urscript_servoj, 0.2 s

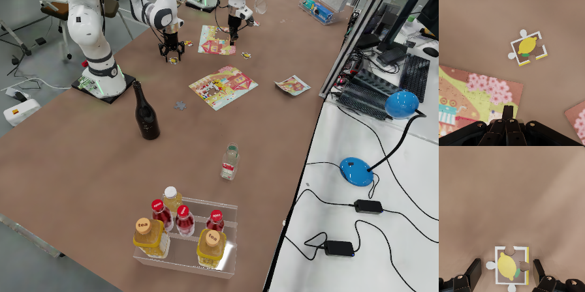R joints 41 13 23 -157 -20 168 -47, 131 -168 10, 0 -1 -100, 74 67 -1, 70. L joints -54 27 4 -116 -1 142 -86, 393 73 72, -1 1 -100, 61 -79 -1, 0. Camera 851 -1140 873, -20 53 -82, 90 44 6
servoj([0.7209, 0.2225, 0.4047, -2.7363, -0.3565, 2.9358, -0.8272]) # right
rq_move(54) # right
servoj([-0.9442, 0.4677, 0.0715, -2.0198, -0.0260, 2.4765, -1.4944]) # left
rq_move(255) # left

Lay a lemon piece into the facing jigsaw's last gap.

servoj([0.7245, 0.2303, 0.4004, -2.7317, -0.3614, 2.9368, -0.8240]) # right
rq_move(254) # left
